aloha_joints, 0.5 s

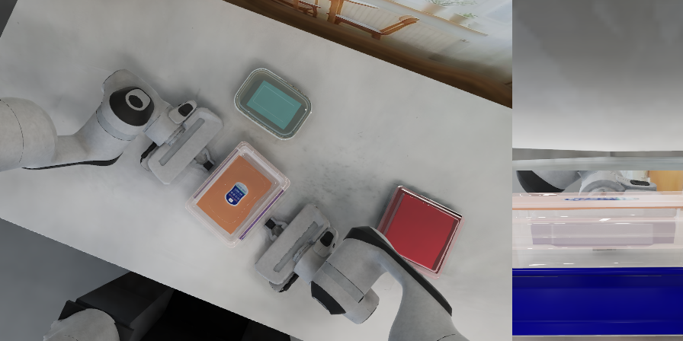R joints -43 48 39 -139 94 137 -137, 412 -59 12, 29 90 -32, 95 -31 0, 0. L joints 40 56 -31 -110 -34 111 13, 483 136 16, -31 -90 -30, 95 -33 0, 0. Camera 438 -14 973, 8 4 -100, 40 -92 0
[0.696, 0.983, -0.545, -1.923, -0.602, 1.946, 0.223, 0.00, -0.754, 0.844, 0.688, -2.428, 1.649, 2.389, -2.399, 0.00]

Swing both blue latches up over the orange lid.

[0.695, 0.975, -0.547, -1.942, -0.612, 1.960, 0.229, 0.00, -0.751, 0.857, 0.691, -2.418, 1.665, 2.383, -2.412, 0.00]
